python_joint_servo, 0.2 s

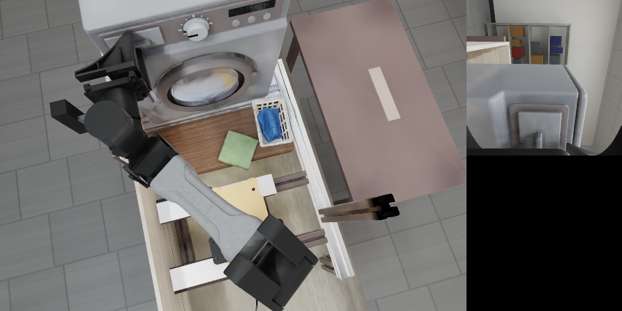R joints 35 78 53 23 35 -90, 404 124 432, 100 1 -1, 1 1 100, 54. Camera 45 29 933, 22 -6 -97, -25 -97 0
arm.servo_j([0.618, 1.358, 0.932, 0.409, 0.611, -1.571])
arm.gripper.move(0.054)

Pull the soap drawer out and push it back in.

arm.servo_j([0.618, 1.358, 0.933, 0.408, 0.611, -1.568])
arm.gripper.move(0.008)
